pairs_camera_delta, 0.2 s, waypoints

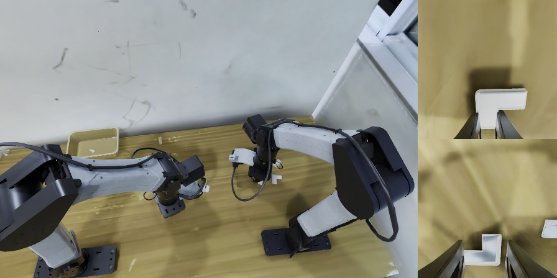R 164 125 775, -3 59 81, 27 -77 57, 36. L -124 211 705, -11 56 82, 47 75 -46, 15. Camera 729, 6 -54 -84

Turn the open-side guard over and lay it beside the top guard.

R: position x=-7 y=-36 z=-37 rotation rx=+3.1 ry=-8.2 rz=+4.2 grip=+3 | L: position x=+22 y=-38 z=-22 rotation rx=+3.7 ry=+11.6 rz=-4.0 grip=-4
